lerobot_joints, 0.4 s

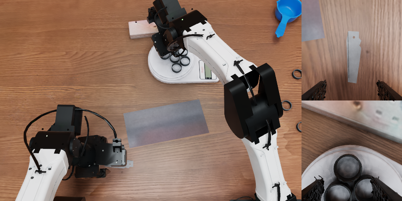R joints 28 135 115 -45 0 0, 504 1 61, 35 17 -92, 44 -90 0, 42. L joints -3 64 31 -56 23 87, 144 177 71, 0 -39 -92, -100 0 0, 49. Camera 21 46 901, 33 1 -94, -2 -100 -1
{"right_j1.pos": 27.9, "right_j2.pos": 135.5, "right_j3.pos": 115.1, "right_j4.pos": -45.3, "right_j5.pos": -0.4, "right_j6.pos": 0.5, "right_grip.pos": 48, "left_j1.pos": -2.7, "left_j2.pos": 64.2, "left_j3.pos": 31.3, "left_j4.pos": -56.1, "left_j5.pos": 22.7, "left_j6.pos": 86.7, "left_grip.pos": 56}

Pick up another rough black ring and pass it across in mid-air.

{"right_j1.pos": 20.7, "right_j2.pos": 117.1, "right_j3.pos": 91.8, "right_j4.pos": -44.4, "right_j5.pos": 1.5, "right_j6.pos": 0.0, "right_grip.pos": 48, "left_j1.pos": -2.7, "left_j2.pos": 64.2, "left_j3.pos": 31.3, "left_j4.pos": -56.1, "left_j5.pos": 22.7, "left_j6.pos": 86.7, "left_grip.pos": 56}
